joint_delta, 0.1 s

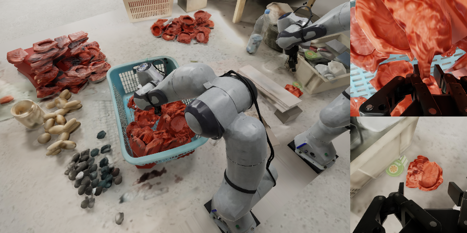R joints -13 8 -7 -124 -26 107 -38, 388 -553 194, -47 -30 -83, -52 85 -1, 74. L joints 5 21 -1 -114 -8 130 -53, 584 330 122, -7 -12 -99, -88 47 1, 29. Camera -19 605 1035, 48 -30 -82, -53 -85 0

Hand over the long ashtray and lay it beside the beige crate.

R517412517460558493460509 L501504505531501482483471
